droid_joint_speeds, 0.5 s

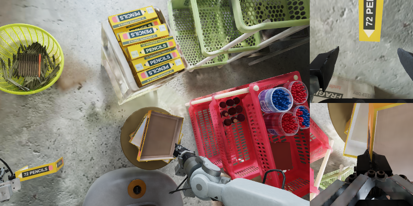R joints -96 -73 58 135 15 -16 -34, 342 -147 447, 30 -8 -95, 27 96 0, 2. L joints 31 10 43 -99 -11 6 43, 219 559 266, 0 0 -100, -99 -16 0, 78. Camera 442 191 1253, 11 -29 -95, -3 -96 28

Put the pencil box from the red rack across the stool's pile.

[-0.15, 0.03, 0.02, -0.02, -0.10, -0.10, -0.03, 1.00, 0.00, 0.00, 0.00, 0.00, 0.00, 0.00, 0.00, 0.15]
